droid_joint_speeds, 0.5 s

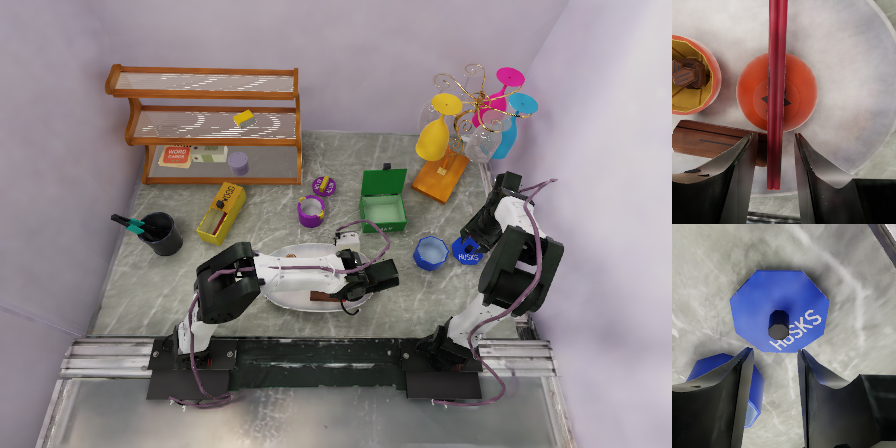R joints -22 98 65 -44 6 23, 297 -427 57, 17 -18 -97, -72 -69 0, 33. L joints -74 116 86 -54 -34 -79, 172 -59 55, 53 6 -85, 13 -99 1, 28. Camera -156 5 976, 48 -4 -87, 0 -100 5

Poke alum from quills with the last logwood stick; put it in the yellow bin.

[0.00, 0.00, 0.00, 0.00, 0.00, 0.00, 0.62, 0.01, 0.00, 0.00, 0.00, 0.00, 0.01, 0.68]
